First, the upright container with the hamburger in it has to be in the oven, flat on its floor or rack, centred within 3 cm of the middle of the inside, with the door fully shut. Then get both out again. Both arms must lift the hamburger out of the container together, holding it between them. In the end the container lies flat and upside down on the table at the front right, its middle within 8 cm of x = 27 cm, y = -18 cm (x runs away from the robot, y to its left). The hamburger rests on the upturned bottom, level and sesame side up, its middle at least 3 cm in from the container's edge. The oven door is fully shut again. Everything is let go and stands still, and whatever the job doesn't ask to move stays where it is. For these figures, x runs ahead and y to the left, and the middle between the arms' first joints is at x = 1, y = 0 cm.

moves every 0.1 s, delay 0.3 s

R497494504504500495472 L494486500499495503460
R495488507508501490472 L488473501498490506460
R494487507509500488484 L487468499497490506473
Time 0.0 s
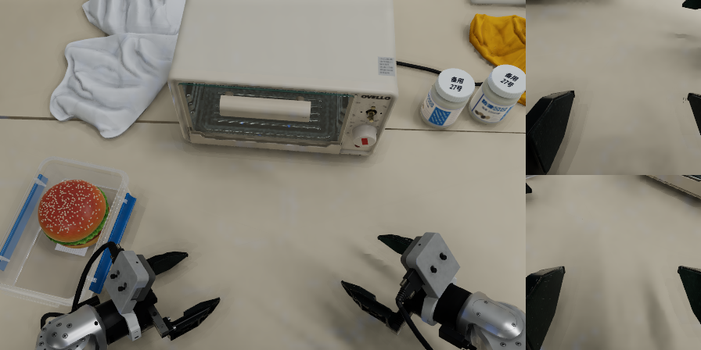C563 R534651296429540558566510574082e566633224 L480655289581528551558475422082e436642223

R493485509510500486500 L483470499496488507492
R492483511511501484500 L478470500495485509500
R490482513513501482500 L471481498494484510500
R490484512513501481500 L467495496493484510500e492493510
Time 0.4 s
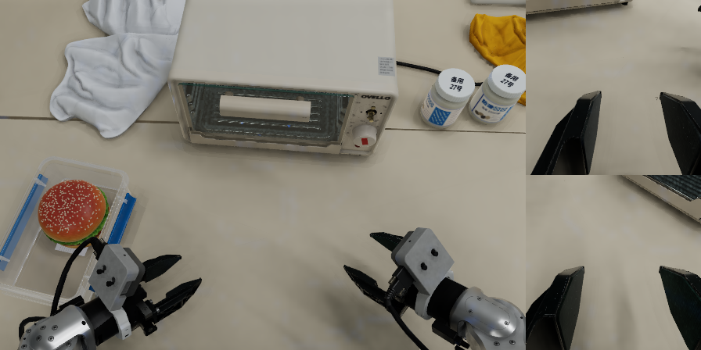C563 R532646299434542563567494574053e567632226 L476645291572535560569478431041e435641225

R491487513513501481500 L462505497492483511500e488491499
R491488513513502481500 L463504499494483510500
R491490514514502481500 L463505499494483509500
R491490514514502480500 L462505500495483509500
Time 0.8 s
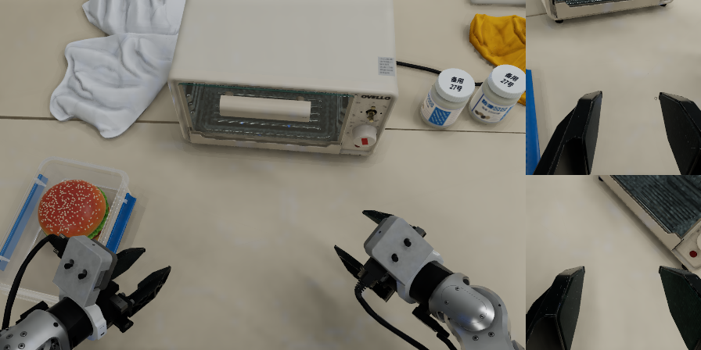C563 R528640303443544569564471571053e568630231 L466640291555545570582485445041e434640230

R491491514514502480500 L462505500495483510500e483482488
R491491514513502480500 L462505500495483510500e479477483
R492492515513503481500 L478502501497489505500
R492491515513503481500 L492499503499495500500
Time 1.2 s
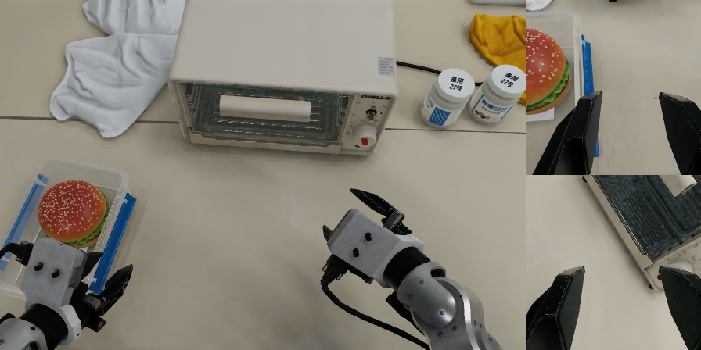C563 R524635308453543577555445564053e568628238 L453642291533556576593494464041e431638230

R493491515514503480500 L498499502
R493491515514503480500 L498500501e493489492
R494491515515503480500 Le492488491
R494490516514504481500
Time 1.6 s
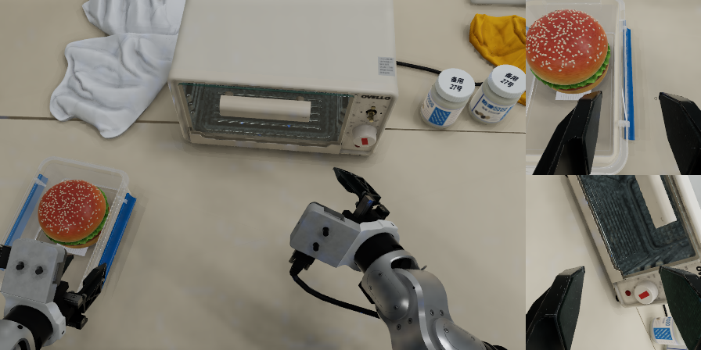C563 R520630314463539584540425552053e567624248 L446643291520560577597500476041e426633226

R493490517514503481500 L498498502
R494491517514503483500 L497499501
R498494513511503488500 L497500501
R498496512508503492500 L497500501e497494496
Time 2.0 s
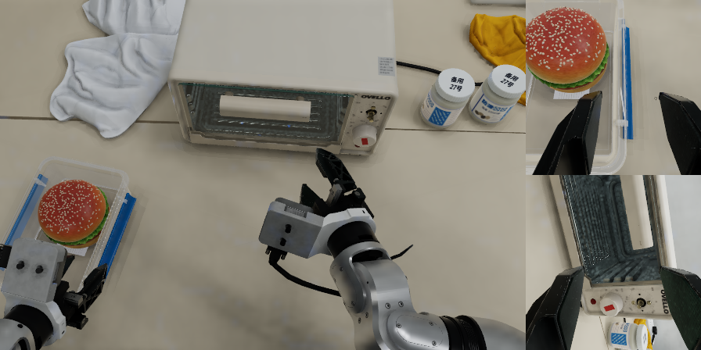C563 R515626318472532591521410538053e563619257 L446643291520561577597499475041e424630224

R498495512507502494500 L496500501e496493495
R498494512506502495500 L497499501
R498494511506501496500 L497498501
R497493511506501496500 L497499501
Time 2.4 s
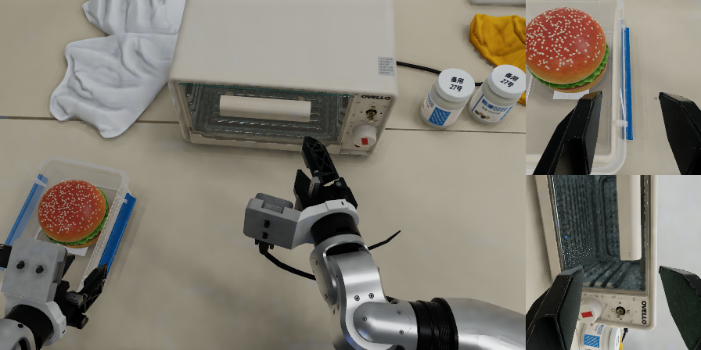C563 R513626322478527594508405529053e559616262 L446643291520561577597499476041e424629224

R497492511506501496500 L497500500
R496492511506501497500 L497499501
R498492508505501498500 L497499501
R500492505505501499500 L497499501
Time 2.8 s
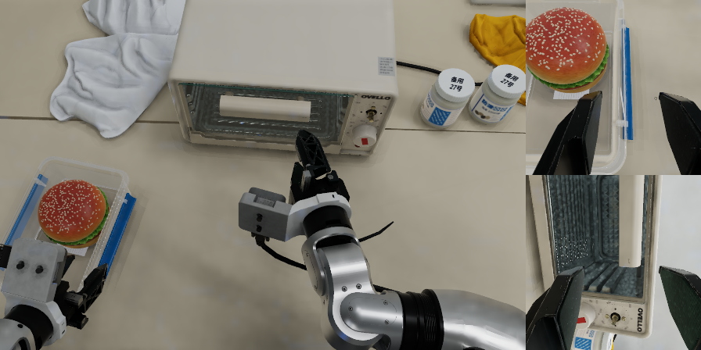C563 R512627325480525595503404526053e557616264 L446643291520560577597499476041e423628223

R501490504505501500500 L496500501
R500490503504501500500 L496500501
R500492503503501500500 L497499501
R500492503503501500500 L496499501
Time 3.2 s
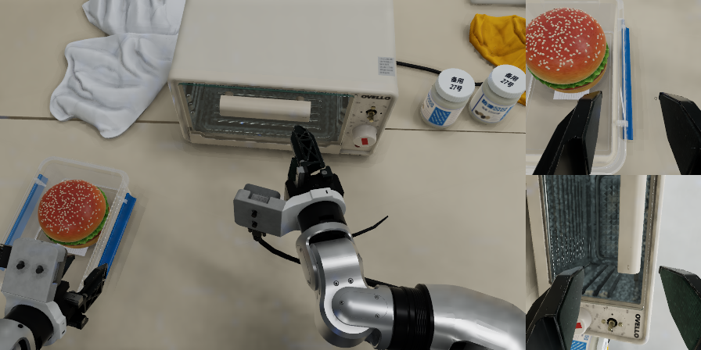C563 R511627327481523595500403524053e556616265 L446643291520560577597499475041e423628223

R500491503503500500500 L497500501
R501491503503500500500 L497500501
R501491503504500500500 L497500501
R501491503504501501500 L497499501
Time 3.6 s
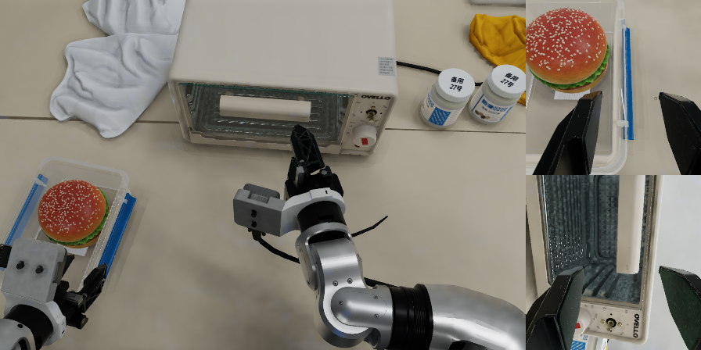C563 R511627327481524595500403524053e556616265 L446643291520560577597499476041e423628223

R501491503504501501500 L497499501
R501490503503501500500 L497499501
R501490503503501500500 L496499501
R501490503503501500500 L496499501
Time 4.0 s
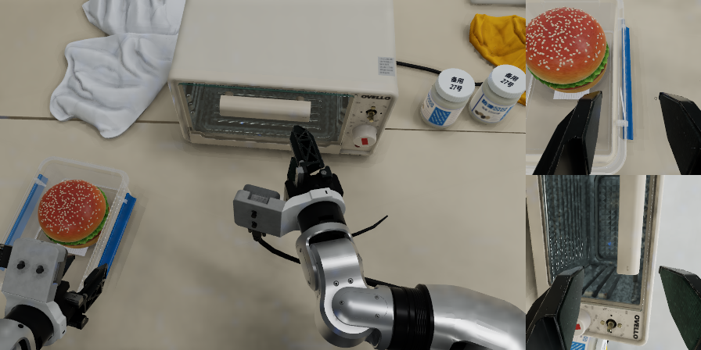C563 R511627327480524595500403524053e556616265 L446643291520561577597499475041e423628223

R501491503504501501500 L497499501
R501491503504501501500 L496499501
R501490503504501501500 L496499501
R501490503504501500500 L496499501
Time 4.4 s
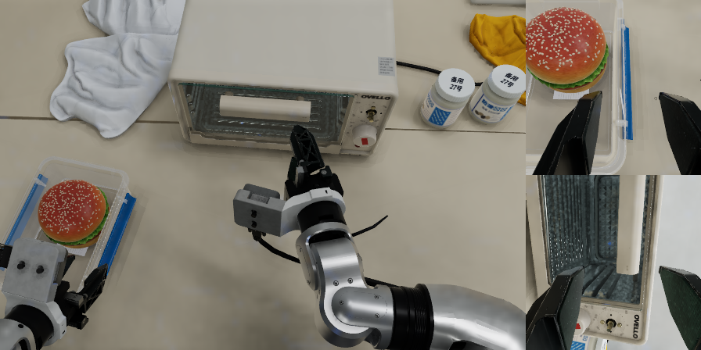C563 R511627327480524595500403524053e556616265 L446643291520561577597499475041e423628223

R501490503503501500500 L497499501
R499492513505501500500 L496507506
R498494522507501500500 L495516511
R498494528509501500500 L494519511
R500492526509501501500 L494517508
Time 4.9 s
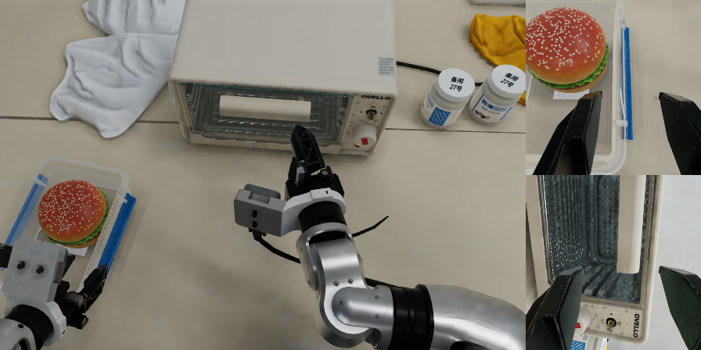C563 R511627327481524595500403524053e556616265 L447643291521561577597499475041e424629223

R500493522508501501500 L496513506
R501492514506501501500 L496509504
R501491512505501500500 L496507503
R501491511505501500500 L496507502
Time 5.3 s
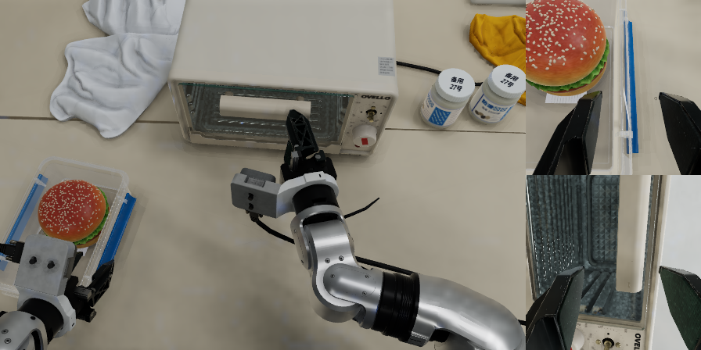C563 R510628334480518596499402518053e553618266 L447649294521560577597498475041e426632224

R500491512505501500500 L496507502
R499489512506501501500 L496507502
R500489513506501501500 L496506502
R500489513506501501500 L496506502
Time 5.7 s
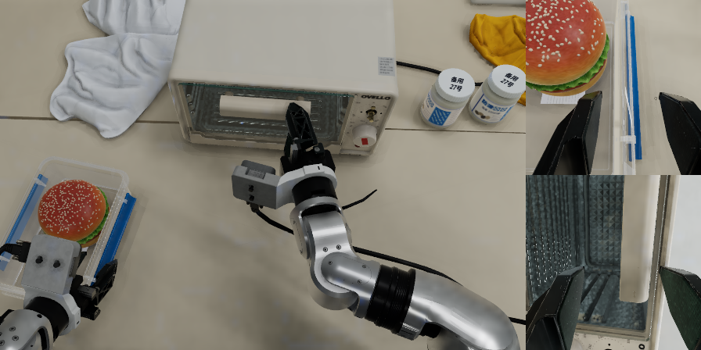C563 R510630338481516597499401516053e552618266 L447651294521560577597498475041e426632223

R500489510505501500500 L496505502
R500488506504500500500 L496503502
R500487504504500500500 L496502501
R500488504504500501500 L496501500
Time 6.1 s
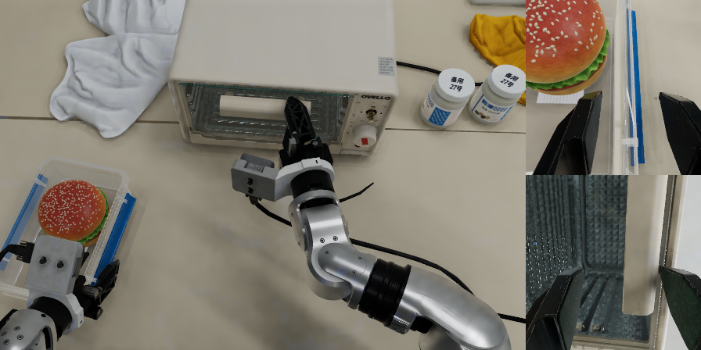C563 R510630341481514597499401514053e550619267 L447653295520560577597498475041e427633223

R501488504504501501500 L496500501
R501488504503501500500 L496500501
R501489503503501500500 L496500501
R500489503503501500500 L497500501
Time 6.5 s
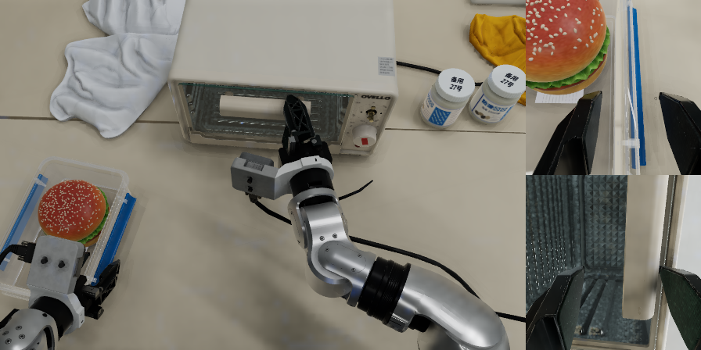C563 R510630341480513597499401513053e550619267 L447654295520561577597498476041e427633223

R500489503503501500500 L497499501
R500489503503501500500 L496499501
R499489503503500501500 L497499501
R499489503503500501500 L497499501
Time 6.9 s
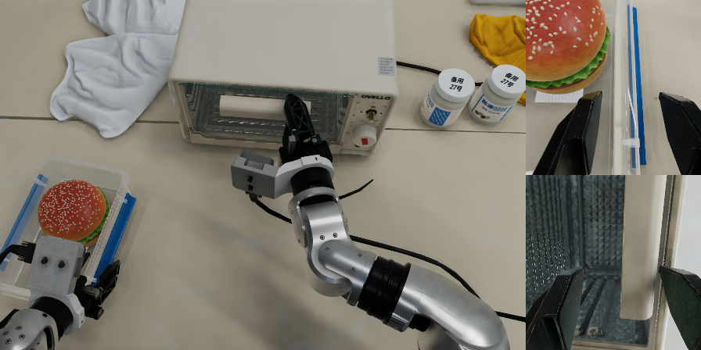C563 R510630341481513597499401513053e550619267 L447654295520561577597498476041e427633223

R500489503503500500500 L497499501
R500489503503501500500 L496499501
R501489503503501500500 L496499501
R501489503503501500500 L497499501
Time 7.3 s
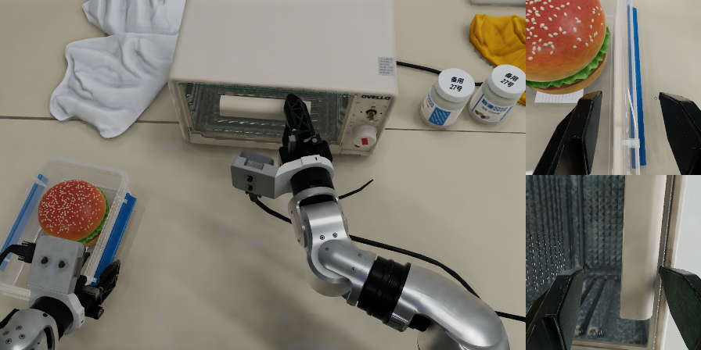C563 R510630341480513597499401513053e550619267 L447654295520561577597498476041e427633223

R500489503503500501500 L497499501
R500489503503500501500 L497499501
R500489503503501500461 L496500501501499501460
R501489503503501500461 L496500501501499500460
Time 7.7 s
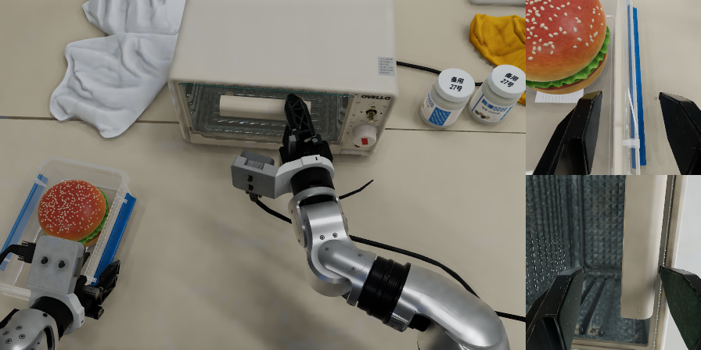C563 R510630341481513597499401513053e550619267 L447654295520561577597498476041e427633223

R501491503502501500476 L497499501500499500475
R501497501500501500491 L497499500500499500486
R502497501500501500491 L498500500500499500486
R501497501500501500491 L497500500500499500486
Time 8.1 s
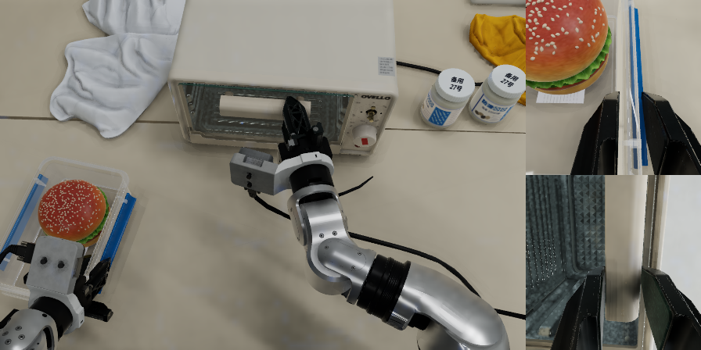C563 R510627342480510598500400510024e550619267 L446654295520560577597499476015e427633223

R501497501 L498500500
R501497501 L498500500
R501497501 L498500500
R501497501 L498500500
R500499490504501500490 L498494500
R500501479508501500490 L498488500
R499504472510501499490 L498483500
R498506471509501499490 L498480501
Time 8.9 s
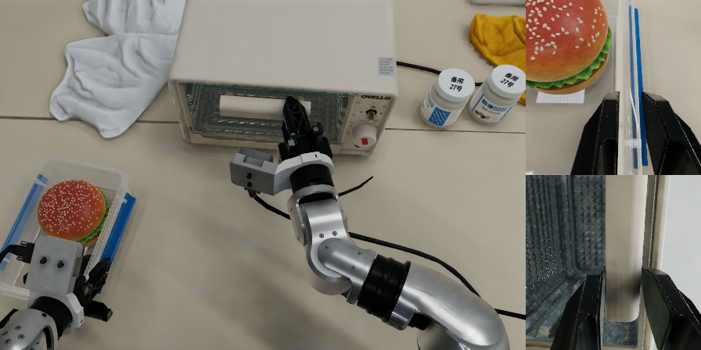C563 R510627341480509598500400509024e550619267 L446654295520560577597498476015e427633223

R498509471508501499490 L499480501
R498511472508500499490 L499481501
R499507482505500499490 L499486501
R498508485505500499490 L498488501
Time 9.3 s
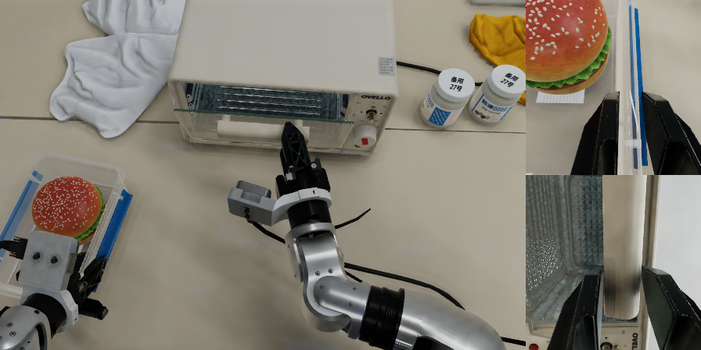C563 R509630331481498598500400498027e551625263 L446649295520561576597498476015e426632226

R498509486505500499490 L497488502
R498510485506500499490 L497486502
R498506491504500499490 L498490502
R498506492503500500490 L498492502
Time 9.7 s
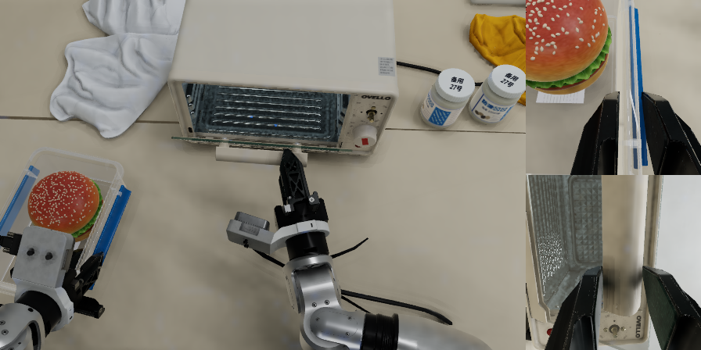C563 R509633325481493598499400493028e552629259 L446646295520561576597499476015e425631227

R498506493503500500490 L498492502e495491500
R498507492 L497492502e494490499
R498506493503500499490 L497491502
R498507493 L498492502
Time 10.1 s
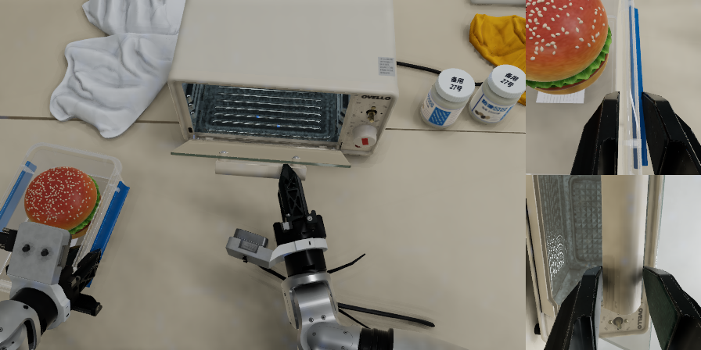C563 R508636321481488597499401488028e551632256 L446643295520562576597499475015e423629228

R498507493 L497492502
R498507493502500499490 L497492503
R498505495 L497493503
R498503497 L497494503
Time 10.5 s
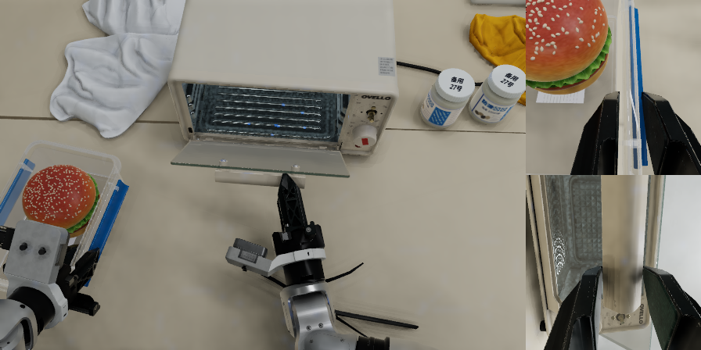C563 R508638319481486597499401485028e550634254 L446641295520561576597499475015e422626228

R498502498 L497495503
R498501498 L497495503
R498501498 L497495503
R498501498 L497495503
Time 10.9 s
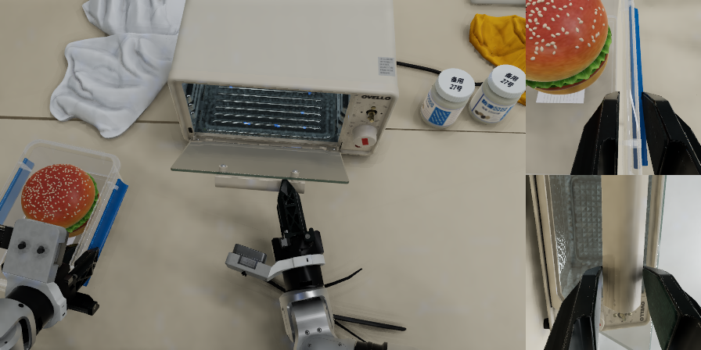C563 R508639319482484597498401484028e550635253 L447641295521562576597499475015e422626229

R498501498 L497495503
R498501498 L497495503
R498501498 L497496502
R498500499 L497497502
L498497502
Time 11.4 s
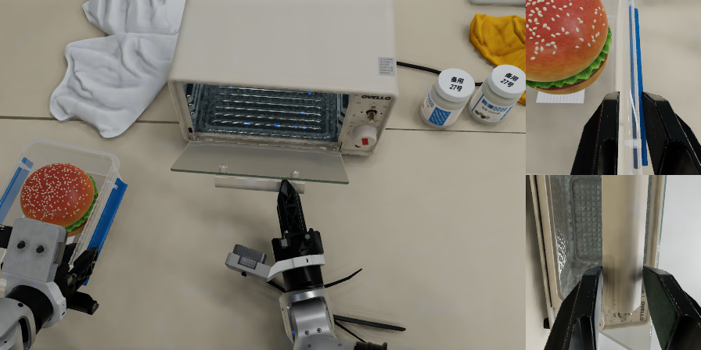C563 R508640319482484597498401484028e550635253 L446641295520561576597499475015e422626229

L498497502
L498498502
L498498502
L498498502
L498498501
L498498501
L498497502
L498498502
L498498501
L498498501
L498498501
R501500492500499500525 L496498501501504500490
R502500484500499500525 L494498502501509501490
R505488478493500501517 L489498502501511502490
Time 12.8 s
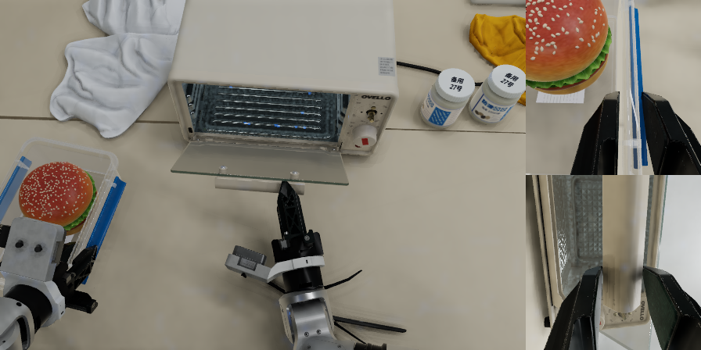C563 R508640318482485597497401484028e550635253 L446640295520561577597499476015e422626229

R507476477487501501500 L487498502501511502490
R506465487485500502500 L488497502501510501490
R505462497485500502500 L489495504502509501490
R506462505486501501500 L491494504503508501490
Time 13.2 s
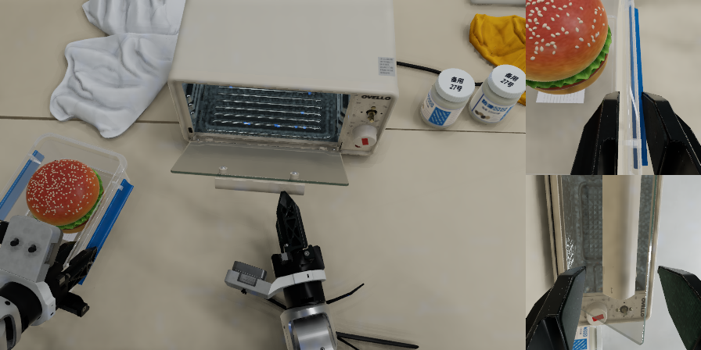C563 R508639312479491597498400491052e552634253 L446641295531561573593497464015e421625228

R506477503489501501500 L493495504503505501490
R507475511491502502500 L494497503502506501490
R507468520489501502500 L493497503502508501490
R506469521490501502500 L492497503502508501490
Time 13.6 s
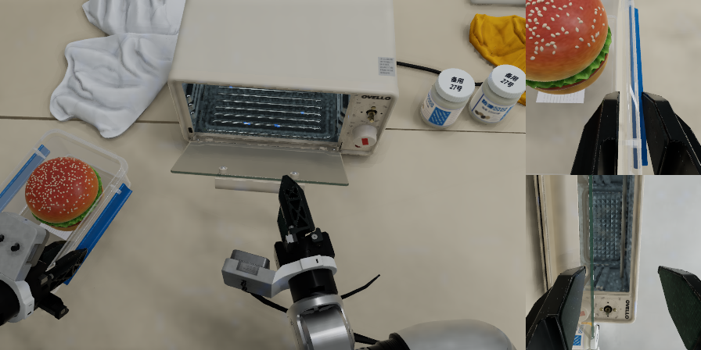C563 R508627311477509597499400509052e554623262 L443640295539561569588497453015e420621226

R505487527489500502500e505497499 L492496503502508501490
R505499535489500503500e502508496 L492496503502508501490
R508499542491501503500 L492497502502508501490
R509508526496501502500 L492497502502509501490
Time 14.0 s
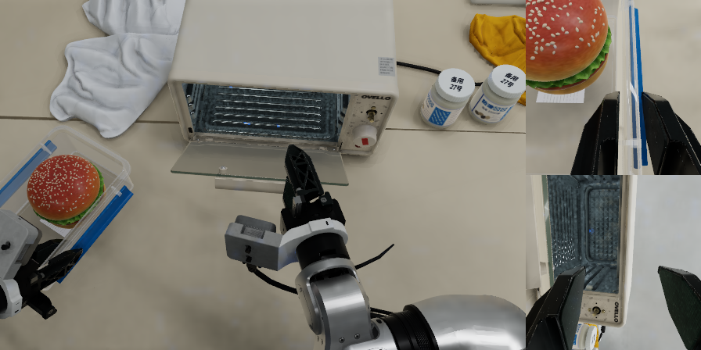C563 R509619316476522595499403523052e555616265 L442640295546561565583497445015e419618225

R512523509 L492497502502510501490
R512522500502502502500 L493497502502508501490
R512520497503502502500 L493497502501508501490
R514523494503502501500 L493496502502510501490
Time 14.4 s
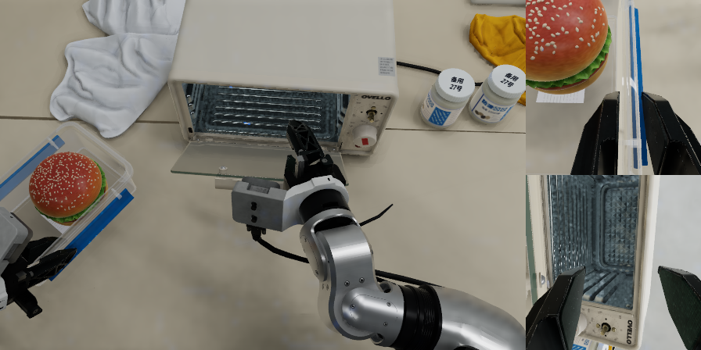C563 R510625325475533591500406534052e556620263 L440640295553560560576497436015e418616225

R513520494503502501500 L492496503502509501490
R514519492503502500500 L492497502502510501490
R514521488503501500500 L492497501501512501490
R511513492503501500500 L493497501501508501490
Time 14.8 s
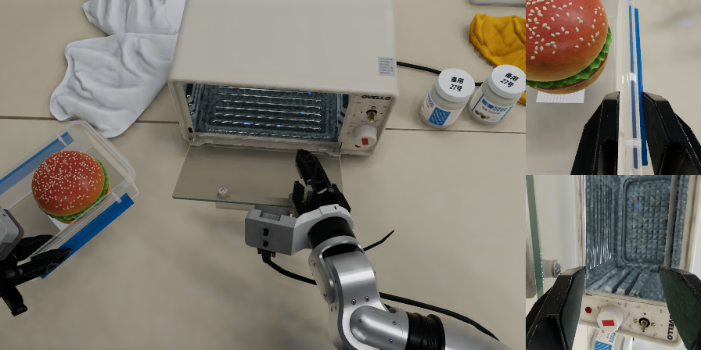C563 R513637322475534591502406535052e559626256 L439640295560559554569496427015e418614227

R508510497503501501500 L493498501501508501490
R508512499503501501500 L493498501501511501490
R519504492505505499500 L505497502501513501490
R527489486508509498500 L517500500500514501490
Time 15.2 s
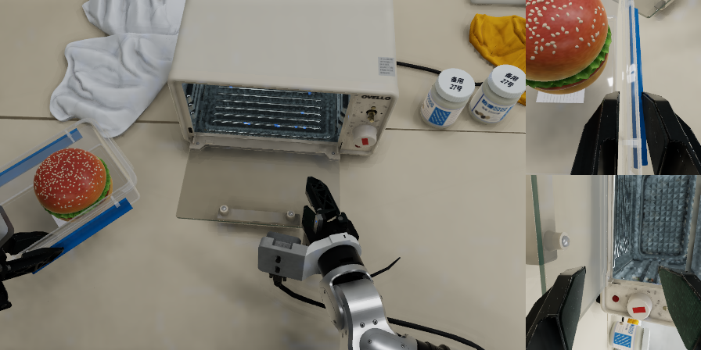C563 R516645317474532591502406534052e562630248 L437640295567559545558496419015e418613231

R530478484511510497500 L524500499499513501490
R531485484508507498500 L531499501501514501490
R533493486505505499500 L536499501500514501490
R534496487504503500500 L541500501500514501490
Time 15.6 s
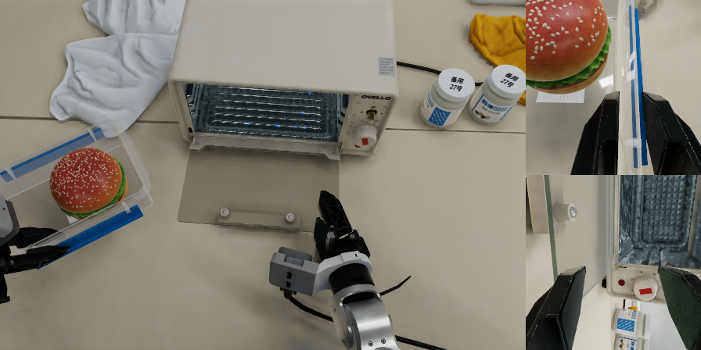C563 R522647313480529593502405530052e564631243 L440639296573559536546497411015e418613235

R522494494504502501500 L527500500500509501490
R523497494504501501500 L527501500500509500490
R528501492503501501500 L531499502500511500490
R535506488 L540498503501514500490
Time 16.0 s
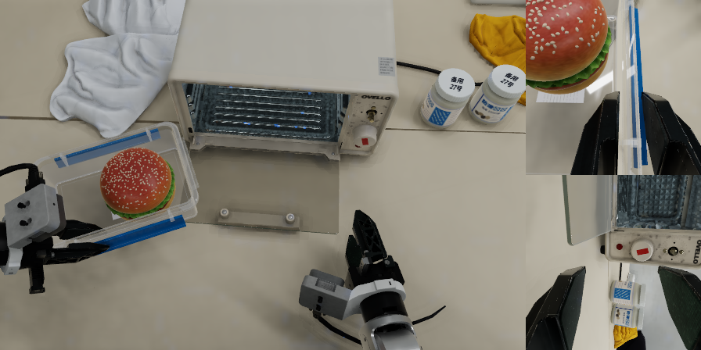C563 R533646306486527595501404527052e570627234 L453639297578559522529498404015e420614241

R524499495 L526500501500509501490
R513495501503501501500 L526501500499509501490
R507494504 L531499502500511501490
R507497502 L540498503501515500490
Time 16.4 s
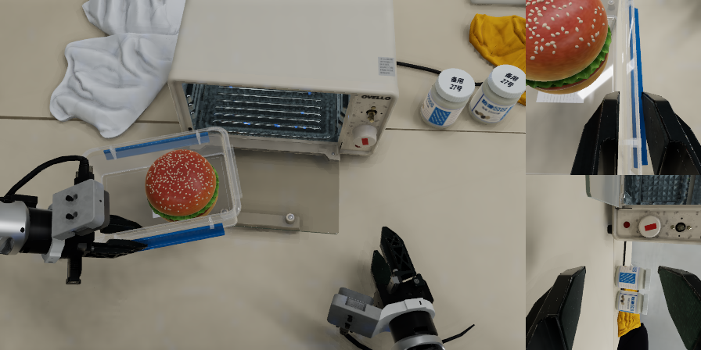C563 R542649301485526595502404526052e574622226 L467639297581558510514498401015e423616248

R506498502 L525500501500510501490
R506498502 L520501506500506501490
R506498502 L520500511501504501490
R506498502 L524498513501505500490
